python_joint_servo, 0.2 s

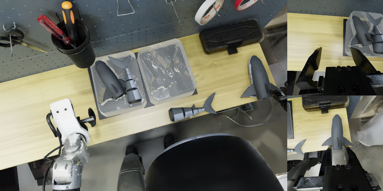R joints 1 -45 -24 22 23 28 35, 192 -391 115, 62 -2 -79, -5 -100 -1, 28. L joints -8 33 -3 -14 -46 44 23, 270 213 127, 67 5 -74, 6 -100 -2, 74. Camera 126 47 839, 21 -5 -98, -24 -97 0
right.servo_j([0.010, -0.792, -0.420, 0.389, 0.410, 0.490, 0.612])
right.gripper.move(0.028)
left.servo_j([-0.140, 0.576, -0.057, -0.250, -0.799, 0.762, 0.403])
left.gripper.move(0.074)

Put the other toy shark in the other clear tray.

right.servo_j([-0.068, -0.766, -0.383, 0.525, 0.377, 0.413, 0.602])
left.gripper.move(0.075)
